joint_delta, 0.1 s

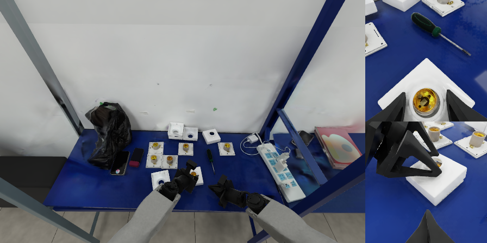R joints -10 -38 49 84 -27 0 18, 512 -67 57, 50 74 -45, 83 -56 0, 0. L joints 6 19 -35 -81 16 20 6, 577 13 52, 66 -49 -56, -59 -81 1, 46. Torso joints -170. Base. Camera 158 62 870, 69 1 -73, 2 -100 1

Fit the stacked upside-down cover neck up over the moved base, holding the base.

L513494496505499542497454
